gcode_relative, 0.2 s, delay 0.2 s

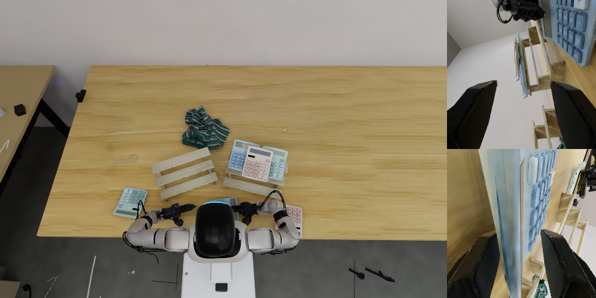R 189 -55 25, 9 87 -48, -5 49 87, 32. L 189 124 84, 27 -96 2, 25 5 -97, 46. Camera -166 -20 1192, 51 0 -86, 0 -100 0

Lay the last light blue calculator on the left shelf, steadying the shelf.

T1 G91 G1 X-1.1 Y0.1 Z0.5 A-0.4 B0.5 C0.0 S0.0
T2 G91 G1 X0.3 Y0.0 Z0.2 A0.0 B0.0 C0.0 S46.5
